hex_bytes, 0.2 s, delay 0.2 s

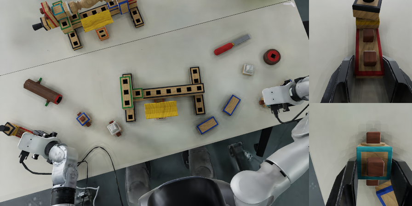R 374 818 146, -26 96 -4, -14 0 99, 31. L -389 820 32, -80 49 34, 38 -1 92, 31. Camera 834, 0 99 17, 100 0 0

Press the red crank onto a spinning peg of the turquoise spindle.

8067FE80A80D7F9810FFF800800800800800800FFF
